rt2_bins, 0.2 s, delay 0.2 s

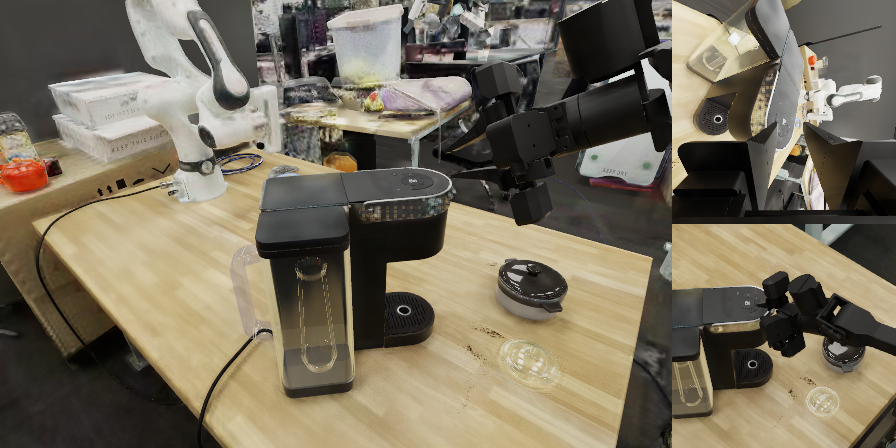R 516 185 361, 85 24 -47, 50 -9 86, 29. Camera 255 582 536, 69 -51 -50, -62 -79 -5

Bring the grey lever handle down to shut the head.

1 128 128 128 128 128 128 167
